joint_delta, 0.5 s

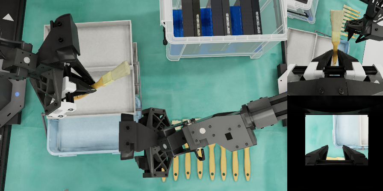R joints 18 17 10 -9 31 25, -151 32 125, -10 55 -83, 99 3 -11, 43. L joints -3 -28 32 -3 45 -20, -28 123 260, -6 -63 -77, -95 -21 25, 12. Camera -150 0 799, 18 3 -98, 1 -100 -2

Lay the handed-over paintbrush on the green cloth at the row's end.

R458349683517324541505 L514495549514308436488
